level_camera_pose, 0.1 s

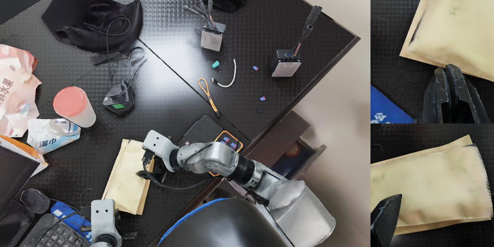R -108 692 162, -79 60 12, 32 25 91, 82. L -177 702 26, -4 79 61, 100 0 8, 0. Camera 722, 0 93 36, 100 0 0
R473673291421560512532525591082 L456676257496579561600500508000

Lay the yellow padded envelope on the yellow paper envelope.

R473673289420559508530528591082 L456674257496578563600500507000
